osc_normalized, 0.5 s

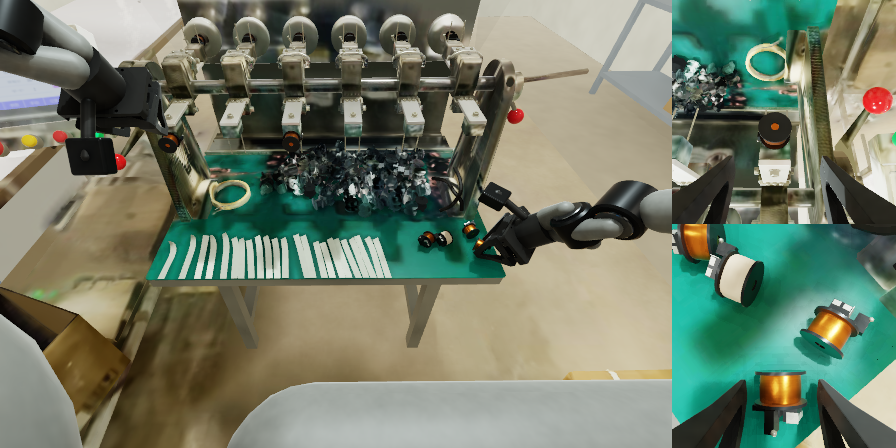R 497 -235 19, 36 44 -82, 78 -63 1, 43. L 507 346 285, 51 1 -86, -2 100 0, 54. Base. Camera 62 61 534, 70 1 -71, 0 -100 -1

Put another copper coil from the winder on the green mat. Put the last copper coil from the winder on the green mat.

[-0.011, 0.081, 0.355, -0.044, -0.064, 0.085, -0.21, -0.003, -0.002, -0.003, 0.003, 0.004, -0.005, -0.20, 0.000, 0.000, 0.000]
